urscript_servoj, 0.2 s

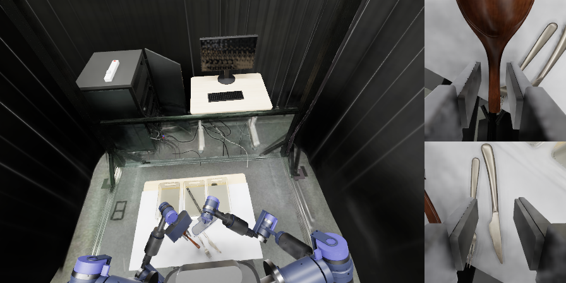R joints 139 -103 -129 -86 23 120 33, 295 36 129, 13 9 -99, 55 -83 -1, 28. L joints 70 107 -70 -104 -20 127 -99, 268 139 79, -26 -28 -92, 73 -68 0, 21. Camera -58 -16 1354, 64 -3 -77, -8 -100 -3
servoj([2.4255, -1.7924, -2.2457, -1.5026, 0.3972, 2.0933, 0.5752]) # right
rq_move(175) # right
servoj([1.2237, 1.8711, -1.2232, -1.8185, -0.3420, 2.2162, -1.7319]) # left
rq_move(196) # left

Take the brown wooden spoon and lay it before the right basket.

servoj([2.3632, -1.8181, -2.2917, -1.5948, 0.3879, 2.1436, 0.6167]) # right
servoj([1.1125, 1.9163, -1.1663, -1.6650, -0.3841, 2.2009, -1.6986]) # left
rq_move(255) # left
